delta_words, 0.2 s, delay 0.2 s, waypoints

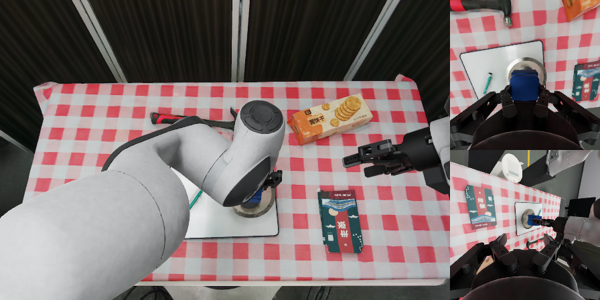R 274 648 235, -67 74 0, -74 -67 0, 85. L 54 777 237, 0 100 -4, 99 -1 -12, 54. Camera 897, -1 92 39, 100 1 0

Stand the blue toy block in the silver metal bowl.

R left 1 away 1 tipaway 0 open 1 L right 8 up 6 tipnear 1 close 40
